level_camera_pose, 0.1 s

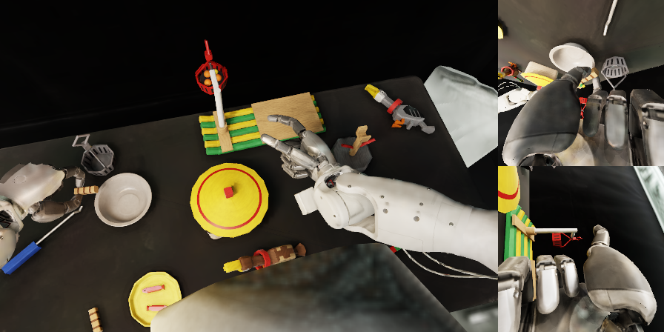R 37 644 367, -97 -8 25, -14 -64 -76, 95, tips -69 -36 200, -71 -150 200, -28 -75 100, -8 -78 94, 10 -86 82. L -360 696 261, 22 95 23, -11 -21 97, 12, tips -42 85 191, -43 106 192, -26 77 97, -6 80 93, 13 86 84. Camera 788, 0 91 42, 100 0 0
R509661342403492525486436424095t500500500i500500500m500500500r500500500l500500500 L410674315522595523489479597012t500500500i500500500m500500500r500500500l500500500

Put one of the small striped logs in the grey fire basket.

L406673322527592529462482591000
